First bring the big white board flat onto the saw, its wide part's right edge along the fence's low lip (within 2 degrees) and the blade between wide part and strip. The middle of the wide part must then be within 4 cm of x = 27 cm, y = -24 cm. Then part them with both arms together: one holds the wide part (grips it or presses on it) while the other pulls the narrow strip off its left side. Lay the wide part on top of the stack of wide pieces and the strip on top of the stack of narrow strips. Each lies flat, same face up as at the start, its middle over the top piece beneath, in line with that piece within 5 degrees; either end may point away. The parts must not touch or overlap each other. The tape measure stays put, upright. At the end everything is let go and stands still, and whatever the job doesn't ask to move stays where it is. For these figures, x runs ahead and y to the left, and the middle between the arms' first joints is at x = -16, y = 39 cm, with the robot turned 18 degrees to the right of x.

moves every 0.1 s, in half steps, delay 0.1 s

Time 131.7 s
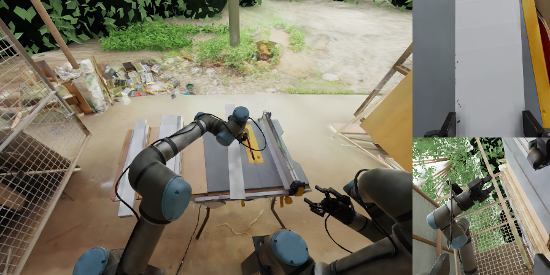C549 R617699332422492562471592475088 L537710417501597526600501495071

L352482491
L350490491500496500490
L350494491500496500490
L348500492500494500490
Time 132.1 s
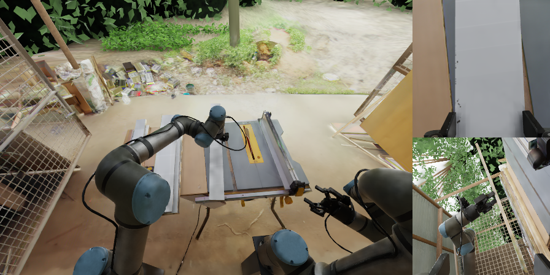C549 R617699332422492562471592475088 L510707415501597526600500496071

L348502490500494500490
L348502490
L348502490500494500490
L348502492
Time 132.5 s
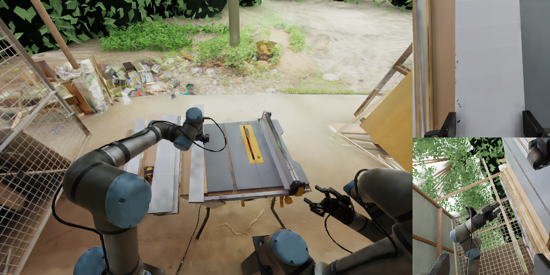C549 R617699332422492562471592475088 L482707414500597526600500500071

L348504490500494500490
L348504490500494500490
L348504490500492500490
L348502490500494500490
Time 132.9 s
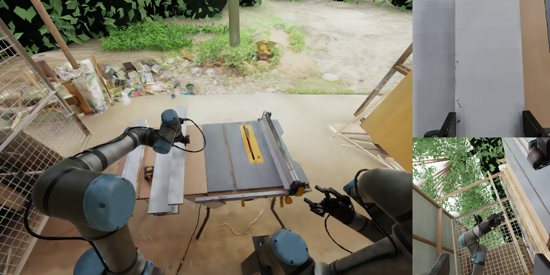C549 R617699332422492562471592475088 L454707412499597526600500504071

L348502490500494500490
L348502490
L348504490500494500490
L348506490
